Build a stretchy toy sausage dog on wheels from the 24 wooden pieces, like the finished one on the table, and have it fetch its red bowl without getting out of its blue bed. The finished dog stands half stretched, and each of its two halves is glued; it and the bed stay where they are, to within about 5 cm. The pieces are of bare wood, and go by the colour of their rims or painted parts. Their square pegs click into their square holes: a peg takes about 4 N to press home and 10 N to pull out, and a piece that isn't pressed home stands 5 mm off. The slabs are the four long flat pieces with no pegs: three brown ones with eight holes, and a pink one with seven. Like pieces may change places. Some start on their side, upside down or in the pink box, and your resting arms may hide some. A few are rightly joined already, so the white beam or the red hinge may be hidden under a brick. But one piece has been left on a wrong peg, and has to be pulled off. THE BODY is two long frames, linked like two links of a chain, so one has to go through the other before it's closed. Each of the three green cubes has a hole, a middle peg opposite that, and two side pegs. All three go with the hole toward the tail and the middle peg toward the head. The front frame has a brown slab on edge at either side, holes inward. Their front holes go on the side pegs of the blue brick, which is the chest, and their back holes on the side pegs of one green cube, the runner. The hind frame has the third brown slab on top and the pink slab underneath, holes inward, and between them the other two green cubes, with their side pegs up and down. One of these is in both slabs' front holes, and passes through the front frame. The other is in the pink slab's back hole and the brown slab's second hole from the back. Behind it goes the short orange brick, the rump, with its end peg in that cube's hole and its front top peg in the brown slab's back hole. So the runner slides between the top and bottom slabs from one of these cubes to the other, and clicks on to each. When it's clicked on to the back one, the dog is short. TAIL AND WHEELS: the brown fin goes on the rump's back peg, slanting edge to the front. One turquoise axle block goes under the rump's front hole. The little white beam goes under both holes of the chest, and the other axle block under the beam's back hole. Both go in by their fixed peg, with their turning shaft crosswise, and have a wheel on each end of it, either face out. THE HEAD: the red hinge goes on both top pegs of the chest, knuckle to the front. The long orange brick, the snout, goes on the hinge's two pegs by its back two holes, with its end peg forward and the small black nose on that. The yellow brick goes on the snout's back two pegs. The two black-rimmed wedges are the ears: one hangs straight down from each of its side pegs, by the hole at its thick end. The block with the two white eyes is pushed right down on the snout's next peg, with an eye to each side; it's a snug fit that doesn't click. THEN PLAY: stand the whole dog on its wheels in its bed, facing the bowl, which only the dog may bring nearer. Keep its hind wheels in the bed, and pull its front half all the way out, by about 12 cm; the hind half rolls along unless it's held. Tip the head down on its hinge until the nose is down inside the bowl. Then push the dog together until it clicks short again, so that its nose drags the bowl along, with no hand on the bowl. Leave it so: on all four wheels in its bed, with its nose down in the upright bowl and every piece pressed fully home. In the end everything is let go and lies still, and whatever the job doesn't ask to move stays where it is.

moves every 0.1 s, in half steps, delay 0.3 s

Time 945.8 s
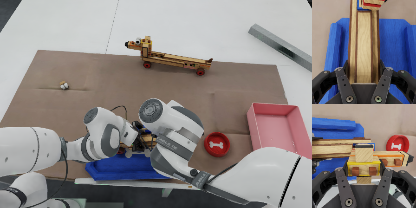C558 R520699332526595519596473504064e595607247 L492731335555583504507500400064e393609267

R504496496
hold
hold
R496502502
R496504502
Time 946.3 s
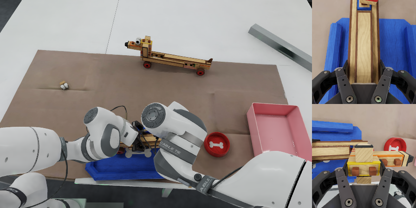C558 R523699332526593524596472504064e597607245 L492731335555583504507500400064e393609267

R496504502
R500508506500502494490
R502514508497502490490
R502514508497502490490
R500518504496502492490
R498518504496502494490
R496518504498502494490
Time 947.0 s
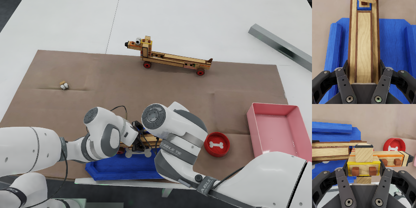C558 R523699333527593525596471503064e597607245 L492731335555583504507500400064e393609267

R496516504
R496516502
R496516502
R494514502
R494514502
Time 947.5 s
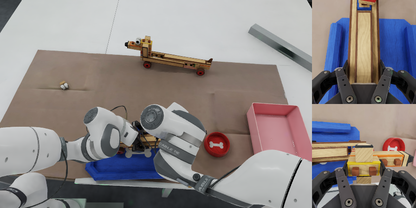C558 R524701333529593524595469503064e596607246 L492731335555583504507500400064e393609267

R492514504
R492514504
R492514504
R492512504
R492510504
R492510504
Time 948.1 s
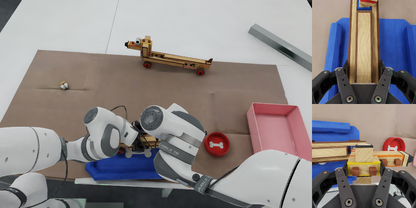C558 R524702333530592524595469503064e596607246 L492731335555583504507500400064e393609267

R492510504
R492508502
R492508502
R492508502
R494508502
R496506502
R498506502
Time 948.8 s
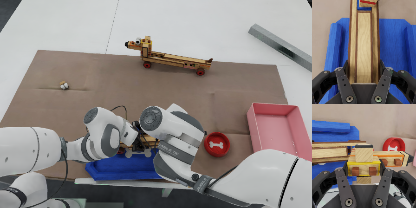C558 R524702333530592524595468503064e595607246 L492731335555583504507500400064e393609267

R500506500
R500506500
R500506500
R502502500
R506500500
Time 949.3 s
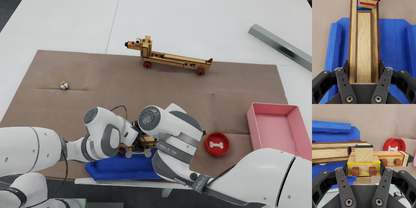C558 R523702333530592524595468503064e595607247 L492731335555583504507500400064e393609267

R508498500
R510498499
R512496499
R514496501
R516498501
R520498501
R522498501
R524498501
R524498501
R524498501
R524498501
R524498501
R524498501
R524498501
R524498501
R524498501
R524498501
R524498501
R518496501
R512494501
R510492501
R508492502
R506492502
R506492502
R506492502
R508492502
R508494502
R510494501
R510496499
R510496497
R510498495
R512498495
R512496495
R512496495
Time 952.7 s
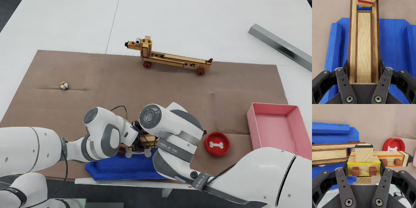C558 R524702334531592524595468502064e594607247 L492731335555583504507500400064e393609267

R512496495
R512496495
R512496495
R512496495
R512496495
R512496495
R512496495
R514498497496498506490
R516498499497498510490
R518500499497496516490
R520498497497496518490
R520498495499496522490
R520500493499496522490
R520500495499498522490
R520500495499502522490
R518500497497502522490
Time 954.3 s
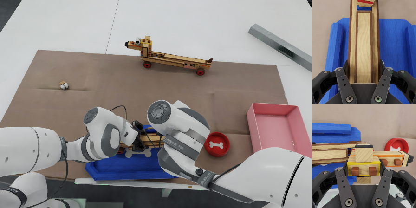C558 R525703335525594522596474503064e597607246 L492731336555583504507500400064e393609267

R518500501495500520490
R516502503491496517490
R514502505489490513490
R510500505488490509490
R508500506486490507490
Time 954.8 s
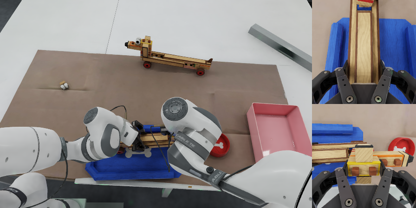C558 R527703335515597521599484503064e602607242 L492731336555583504507500400064e393609267

R506500506488498503490
R504500506488502501490
R502500504490502499490
R502498504492500498490
R502498502492500498490
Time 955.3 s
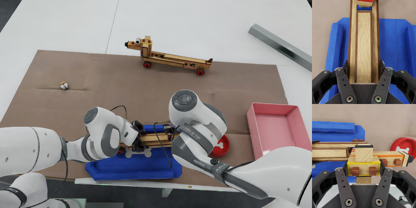C558 R528703336509599515599490506064e603607243 L492731336555583504507500400064e393609267

R504498502494500500490
R504498502494500500490
R504498502
R504498502
R504498502
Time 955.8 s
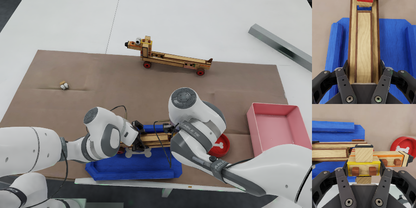C558 R528703337509599513599490506064e602607244 L492731336555583504507500400064e393609267

R500498504490500499490
R498500506486500499490
R496500508484500499490
R497502510482500499490
R494502508482500499490
R494502508482500499490
R494502508484500499490
R492502508484500499490
R492504506486500499490
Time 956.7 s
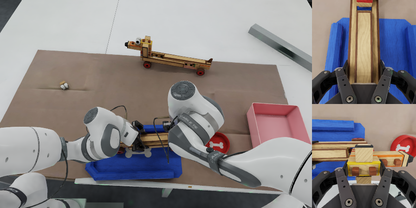C558 R528704338510599506599490506064e599607247 L492731336555583504507500400064e393609267

R494504506488498501490
R494504504490498501490
R494504502492498500490
R494504502494500500490
R494504502494500502490
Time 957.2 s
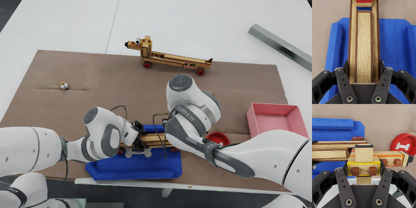C558 R528704339511599501599489506064e597607250 L492731336555583504507500400064e393609267

R494504502494500502490
R494504502
R494504500
R494502500
R494502500
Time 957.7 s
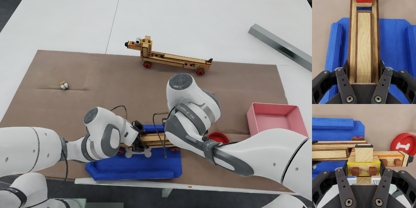C558 R528704339510599500599490506064e597607251 L492731336555583504507500400064e393609267

R494502498
R494502498
R494502498
R494502498
R498508496500500500490
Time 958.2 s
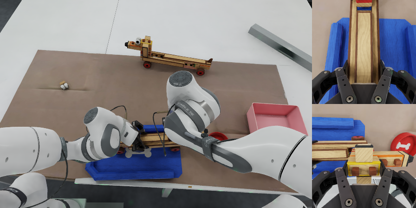C558 R528704339510599497599490506064e596607252 L492731336555583504507500400064e393609267

R500512494
R502518492500500498490
R503522490500500496490
R505526488
R507528488
R505528486502500494490
R505528486504500492490
R505528484506500492490
R505528484505500490490
R505528486506500492490
R507528486504500496490
R507528488502500496490
R507528488500500496490
R507528488
R507528488
R507528488
R507528488
R507528488
R507528488
R507528488
R507528488
R509532485498500494490
R511538483498500492490
R513542481498500492490
R515548479497500490490
R515548479499500488490
R513548477501500486490
R515548477501500490490
R517546477502500492490
R519546479500500494490
R519546479498500496490
R519546481494500494490
R517546483492500492490
R517546483494500492490
R517546481495500490490
R517546481495500490490
R517546481495500490490
R517546481495500490490
R517546481495500490490
R517546481495500490490
R517546481495500490490
R517546481495500490490
R517546481495500490490
R515540483498500494490
R515536485500500500490
R515532485
R517532485502500504490
R519532483504500508490
R519532483505500510490
R519532483507500510490
R519532483502500508490
R517530485500500506490
R515530485
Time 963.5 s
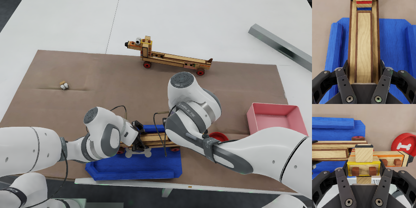C558 R528704339509600498599491506064e596607252 L492731336555583504507500400064e393609267

R515528485500500500490
R515530485
R515530485
R515530485
R515530485
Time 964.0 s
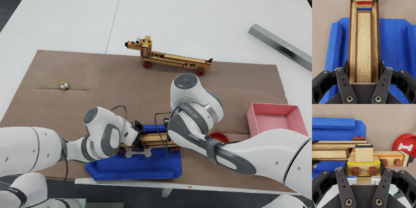C558 R528705339507600499600493506064e598607251 L492731336555583504507500400064e393609267

R515530485
R515530485
R515530485
R515530485
R515530485
R515530485
R513534483500500496490
R511536481500500492490
R509536479501500490490
R507536478503500488490
R507536480501500488490
R507536484497500488490
R507536486498500492490
R509536485498500494490
R509536485498500494490
R509536485498500494490
R509536485498500494490
R509536485498500494490
R509536485498500494490
R509536485498500494490
R509536485498500494490
R509536485498500494490
R507534486498500492490
R507534486497500490490
R505534486497500488490
R503534486497500486490
R503534486499500486490
R503534486499500486490
R503534486499500488490
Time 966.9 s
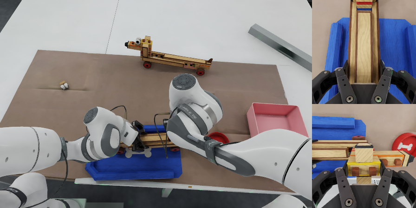C558 R528705338508600499599492506064e597607251 L492731336555583504507500400064e393609267

R503534486501500488490
R503534486501500488490
R503534486501500488490
R503534488501500488490
R503534488501500488490
R503534488501500488490
R503534488501500488490
R502520494500500494490
R500508500500500500490
R500504500
R500498500
R498494500
R498490500
R498490500
R498488500
R498488500
R498488500
R498488500
R498488500
R498488500
R498488500
R498488500
R500488500
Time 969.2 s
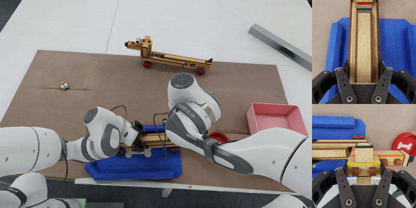C558 R528705338509600498599491506064e596607251 L492731336555583504507500400064e393609267

R500488500
R500488500
R500494500
R500502500 L500500500
R498502500500500500520 L500500500500500500522
R498502500500500500520 L500500500500500500522
R498502500500500500520 L500500500500500500522
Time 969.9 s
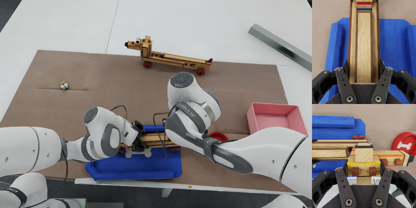C558 R528705338509600497599491506064e596607252 L492731336555583504507500400064e393609267

R498502500500500500515 L502500500500500500518
R502512496 L506492504
R504518492 L508488506
R502518492 L508486506
R502518494 L508486506
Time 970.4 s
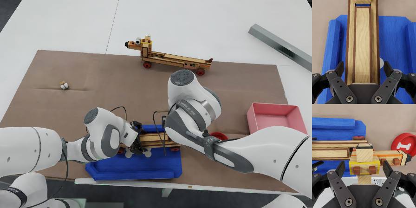C558 R528703339509600498599491506084e596607252 L491733335554584503507499400086e394609267

R502514496 L508488504
R500508500 L506490502
R498502502 L504494500
R498500504 L502496498
R498470502 L490472497
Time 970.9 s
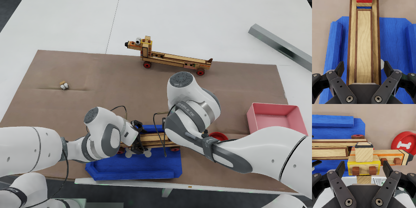C558 R528705338510599496599490506084e596607252 L491731336554584504507500400086e394609267

R500442502 L480446495
R504434500498508504500 L464422498502502504500
R512432497494518506500 L452406499502502506500
R516442495494522508500 L448414495502502508500
R524456495492530508500 L432432504507506516500
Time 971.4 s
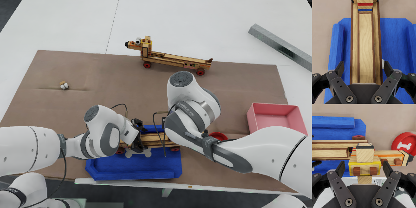C558 R528703339509600497599491506084e596607252 L491728337553585504505502400086e392609266

R526468493491536511500 L423452514509510522500
R525476491490536509500 L427470518509508523500
R527478490490536509500 L428484530509508523500
R529482488490536509500 L426492538511508525500
R529482486490538509500 L424498542512510527500
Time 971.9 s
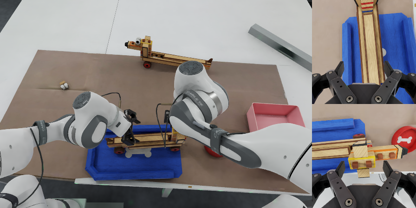C558 R529697340503600492600497494084e598607251 L481715340546589506498507400086e381610256

R531484486491538511500 L421500547512512527484
R533486484489538511500 L421498549512512527484
R535488482489538511500 L421500551512514527484
R535488482489538511500 L419502553512516529500
R535490480491538511500 L419504555512516529500
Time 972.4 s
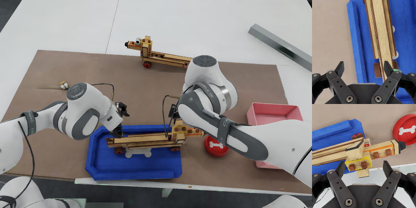C558 R532696341495599487597502475084e600607251 L466713349532594510489514402079e380610252

R533488480491538511500 L419506555512516529500
R533490480491538511500 L419508559512516529500
R533492482491538513500 L419510559512518529500
R533492484491538513500 L421510561512518529500
R533494486493538512500 L421512561512516531500
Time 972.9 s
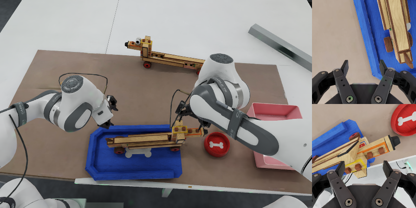C558 R537696341485597482589505455084e602607249 L451712358518597517478521405070e381610250

R531494486493538510500 L419510563512516531500
R529494486493538510500 L421510563512516529500
R529494486493538512500 L422510565512516529500
R529494486493540512500 L422510567512518529500
R529494486491540513500 L422510569512518529500
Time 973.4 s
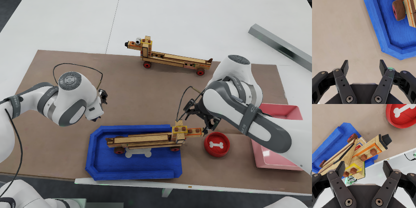C558 R542697341476595480579507439084e605607247 L436712367504597524466524409070e383610251

R529492484491538513500 L422512569512518527500
R529492484491538513500 L422512571514518527500
R527492486493538512500 L424512569514516527500
R527492486493538512475 L424512569514518527500
R525492485493538512475 L426512568512518527500
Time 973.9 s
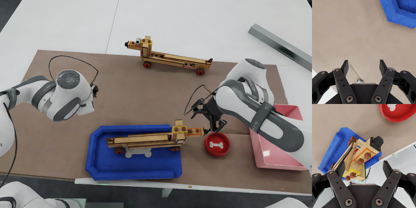C558 R547698341466592481564508424084e608608244 L421712377489594532453523415070e386610253

R525492485491538513476 L426512568512518527500
R525494485491538513491 L426512568512518527500
R525494487491538513500 L426512570512518527500
R523494487491538513500 L426512570511518525500
R521496487491538513500 L426514570513516525500
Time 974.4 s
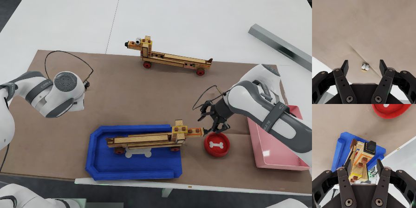C558 R552699341456588484546507412059e610608240 L405712387476588542441521422070e389609256

R519498487493538512500 L426514570513516525500
R517500485493538512500 L430516568513514523500
R505508484493536510500 L434528568513516523500
R495516482493532510500 L436538568515516525500
R489516485494526508500 L447544561513514521500
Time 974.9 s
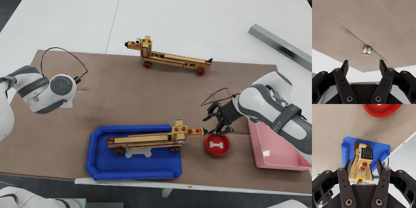C558 R557702342447584489525503403059e612609237 L387711399465577553428514432070e391609264

R491508484496518506500 L457564557513514519500
R493496486498512504500 L467574552511514517500
R495486488498510504500 L473578548511514515500
R495482490500508504500 L484568539507510510500
R495482490500506504500 L492562535504508506500
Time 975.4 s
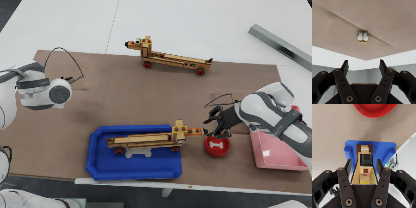C558 R557707341442581494510500401059e613609235 L373714408457564564420506441070e393611274

R495482490500506504500 L494554530502506502500
R497484490 L494548526502504502500
R499488490 L495544522
R500494494 L497542520
L499538518502502498500
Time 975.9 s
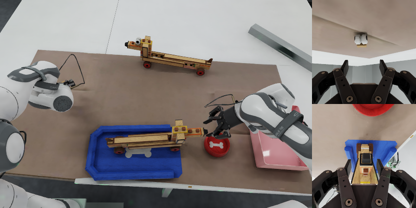C558 R557706341441580495508500400059e614609234 L369724413456557569416501446070e395613285

L499538516
R498504502 L499538516502502498500
R498504504 L501538516
R500504504 L503534514
R500504504 L507530510
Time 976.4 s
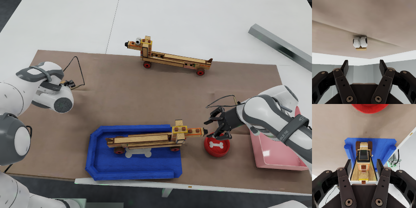C558 R557704339440580497506500400059e615610231 L367727415456556570415500447070e396615289

R502504506 L508524508
R500504504 L508522506
R500504504 L508520506
R500504504 L508520506
R500504504 L508520506
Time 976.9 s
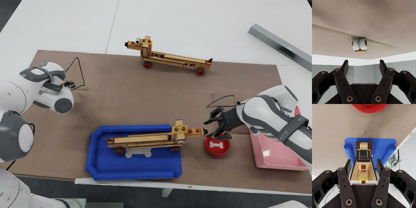C558 R557704339440580496506500400059e615610231 L367729416456556571415499448070e396616292

R500504504 L506516506
R500504504 L502510504
R500502504
R500500504
R500498504 L500496498
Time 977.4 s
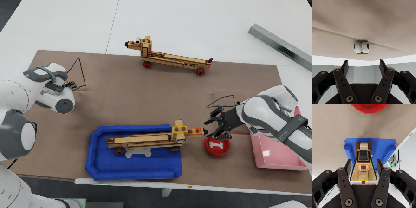C558 R557705339440580496506500400059e615610231 L368732417457556571415501448070e397617293

R498496504 L502496498
R498496504 L504496496
L504496496
L502496496
L502496496
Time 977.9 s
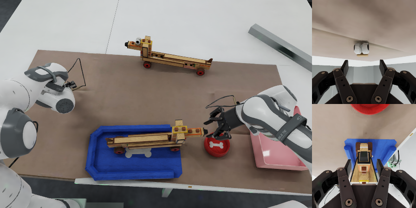C558 R557705340440580496506500400059e614610232 L367732417457556571415501447070e397617294

L502496496
L500496498
L500496498
L500496498
L500496498
L500496496
L500498496
hold
L500502496
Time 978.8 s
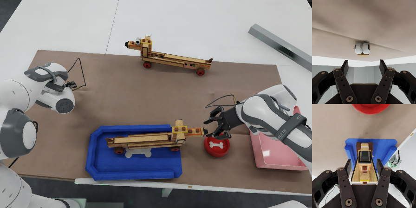C558 R557705340440580496506500400059e614610232 L368732417457556571415501448070e397617294

L500502496
L500502496
R486512497 L494520506
R474522498 L489534517500500502500
R466530496 L485544523
R474530500 L489542525
R482534499 L490544533
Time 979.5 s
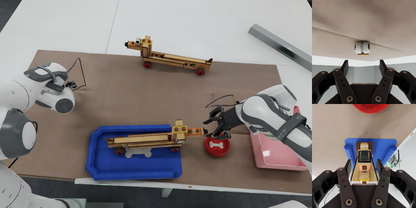C558 R556705340440580496507500400059e614610232 L368732417458556571414501448070e397617294

R490532499 L492540539
R492530498 L490538541
R494530496 L490536539
R496524496 L492530537
R496524496 L494530534
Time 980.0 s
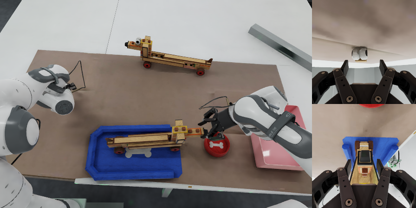C558 R551708340440580494508499400059e613609235 L366736417458557571414500448070e397619297

R496524498 L494528534
R496524498 L494530534
R496524498 L494528532
R498520498 L496526528
R500516498 L498522526
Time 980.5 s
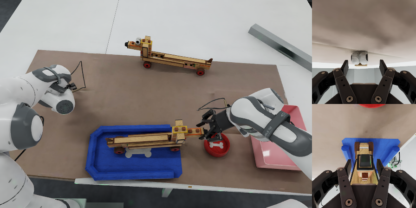C558 R550711340440580495508499400059e612609237 L365739420457557571414500448070e397621301

R502512498 L499518524
R502510498 L499516524
R502506496502502498490 L499514524502498500488
R500504496502502498490 L497514522502498502488
R500500496502500500490 L499514516500498502488
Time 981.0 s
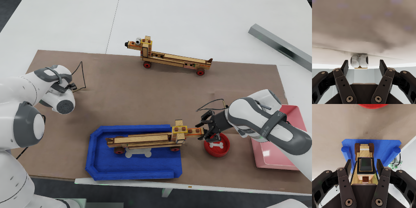C558 R549713340440580495507499400059e612608239 L364741421457557571414500448070e397622303

R500496496 L498510508
R500494496
R500494498 L500496498
R500494498 L500492496
R500494498 L500492494
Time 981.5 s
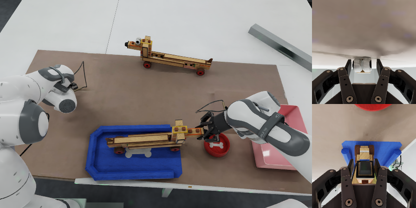C558 R549715340441581496507500400049e611608239 L364744424457556571415500448057e398624306

R500494498 L500494494
R502494498 L500494494
R502494498 L500494494
R502496496500500500460 L500494494500500500460
R502500496498500500460 L500494494500500500460
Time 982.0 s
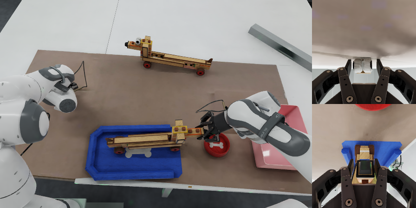C558 R549715340441580496507500400049e612609238 L364744424457556571415500448057e398625306

R502502498498500500460 L500494494500500500460
R502502498498500500466 L500496492500500500460
R502502500498500500468 L500498492498500500461
R502502500498500500468 L500500492498500500461
R502502500498500500468 L500500494498502500461
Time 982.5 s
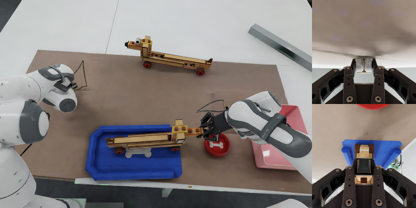C558 R549714340440580496507501400032e612609237 L364743425456556571415501447039e398625306

hold
hold
hold
hold
hold
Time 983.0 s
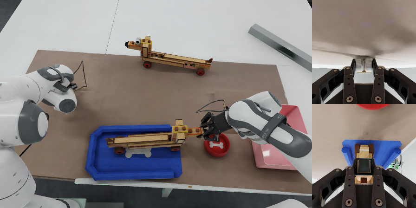C558 R549714340440580496507501400032e612609237 L364743424456556570415501447039e398624305

hold
hold
hold
R498500502 L504472496
R498500504 L509444489
